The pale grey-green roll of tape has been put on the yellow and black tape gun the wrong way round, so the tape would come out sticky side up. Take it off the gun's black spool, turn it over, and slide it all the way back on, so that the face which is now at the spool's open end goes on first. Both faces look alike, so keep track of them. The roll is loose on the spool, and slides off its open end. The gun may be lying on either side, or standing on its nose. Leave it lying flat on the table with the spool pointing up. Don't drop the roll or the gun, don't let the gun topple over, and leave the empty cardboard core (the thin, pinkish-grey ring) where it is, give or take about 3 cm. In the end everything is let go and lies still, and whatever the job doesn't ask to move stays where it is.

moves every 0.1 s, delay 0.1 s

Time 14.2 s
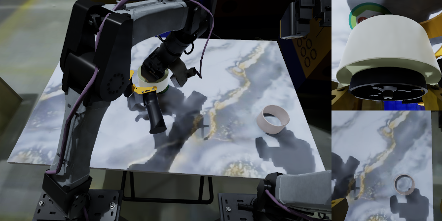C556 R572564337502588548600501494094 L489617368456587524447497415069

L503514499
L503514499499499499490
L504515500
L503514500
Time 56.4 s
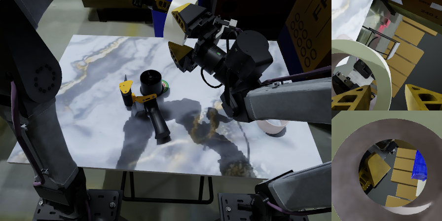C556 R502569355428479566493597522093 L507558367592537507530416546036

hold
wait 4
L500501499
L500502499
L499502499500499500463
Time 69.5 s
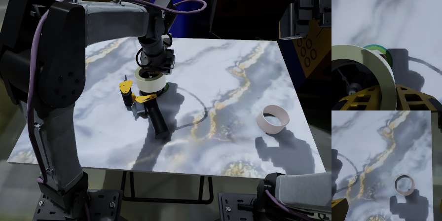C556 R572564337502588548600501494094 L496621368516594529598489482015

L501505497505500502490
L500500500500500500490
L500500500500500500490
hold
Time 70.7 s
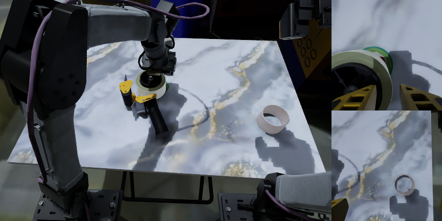C556 R572564337502588548600501494094 L496621369515594531598491481024

L499502498
L499502498
L499492498
L499483498
L499467499500500500535
L501453502501500499535
L500443501502500499519
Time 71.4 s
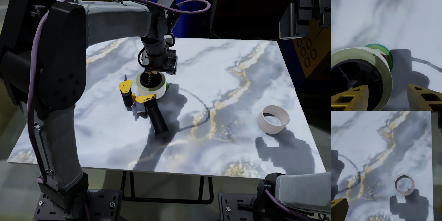C556 R572564337502588548600501494094 L497616369514594530598492481059

L499439497
L497456494
L495473492
L495488491
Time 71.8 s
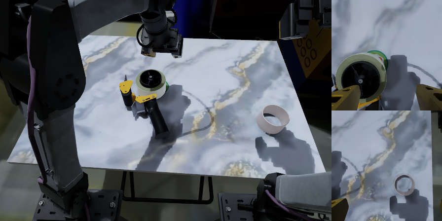C556 R572564337502588548600501494094 L497603370515594532598491481059

L496493493
L498492496
L499491498
L499491499
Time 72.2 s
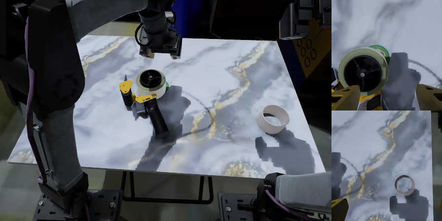C556 R572564337502588548600501494094 L496603369514595530598492481059

L499492499
L500495500
hold
hold
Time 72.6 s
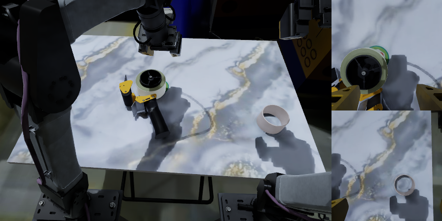C556 R572564337502588548600501494094 L496600368515594532598491481059

L500502500
L500502500
L500502500
L500502500
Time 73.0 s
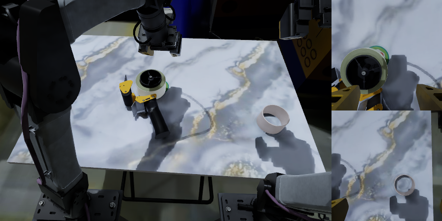C556 R572564337502588548600501494094 L496600368515594532598491481059

L500502500
L500502500
L500502500
L500502500
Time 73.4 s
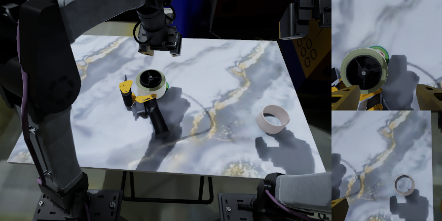C556 R572564337502588548600501494094 L496600368515594532598491481059

L500502500
L500502500
L500502500
hold
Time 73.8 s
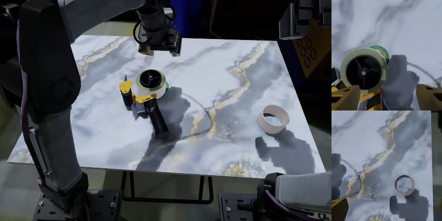C556 R572564337502588548600501494094 L496600368515594532598491481059

hold
hold
hold
hold
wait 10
done
